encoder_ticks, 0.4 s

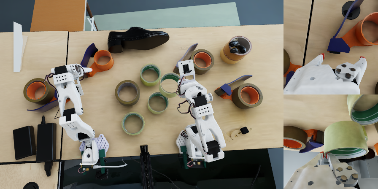R joints -16 -43 30 60 87, 205 -144 127, 65 9 -75, -14 99 -1, 3. L joints -14 19 -25 75 -89, 276 248 81, 34 9 -94, 16 -99 -4, 67. Camera 6 14 696, 26 -3 -96, -5 -100 2
1863,1555,2394,2730,3043,3,1889,2259,1768,2904,1031,67

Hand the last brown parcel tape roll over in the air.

1863,1555,2394,2730,3043,0,1983,2158,1769,3016,1035,68
